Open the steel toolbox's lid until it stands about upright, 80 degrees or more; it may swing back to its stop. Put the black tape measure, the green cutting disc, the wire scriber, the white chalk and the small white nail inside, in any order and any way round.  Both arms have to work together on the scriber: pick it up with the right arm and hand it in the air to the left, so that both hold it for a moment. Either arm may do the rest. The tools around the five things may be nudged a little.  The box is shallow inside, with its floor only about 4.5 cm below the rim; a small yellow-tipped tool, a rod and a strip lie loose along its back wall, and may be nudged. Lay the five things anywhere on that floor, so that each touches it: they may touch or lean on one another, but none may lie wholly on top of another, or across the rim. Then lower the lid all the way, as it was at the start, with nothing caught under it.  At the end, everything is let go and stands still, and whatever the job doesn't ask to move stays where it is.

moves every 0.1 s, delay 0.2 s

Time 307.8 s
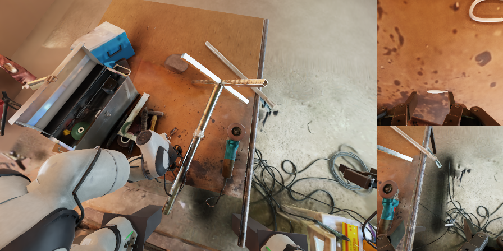C571 R624633260502587550599504488088e592589112 L483731275531594486541500591050e426574233

L501505502
L499502502
L498501501
L498501500
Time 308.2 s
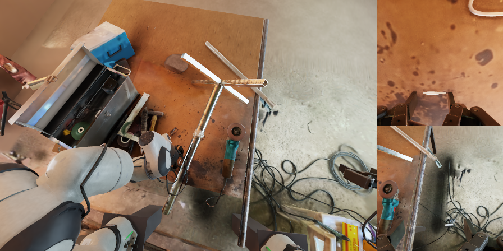C571 R624633260502587550599504488088e592589112 L485733275532594486541500591050e427575236

L498501500
L498501500500500501460
L498501500500500501460
L497501500500500501460
L500500500500500500467
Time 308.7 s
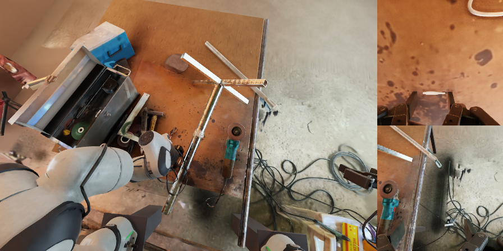C571 R624633260502587550599504488088e592589112 L485733276532594486540500591041e427575236

L500500500500500500467
L500500500500500500467
hold
hold
